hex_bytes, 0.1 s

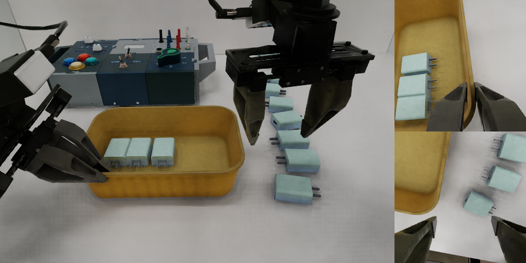R 101 204 270, -2 100 2, 97 1 23, 67. L -131 252 247, 73 69 2, -10 13 -99, 7. Camera 310, -1 60 80, 100 2 0

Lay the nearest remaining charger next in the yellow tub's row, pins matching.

7DA8428397F57F08E2000800800800800800800FFF
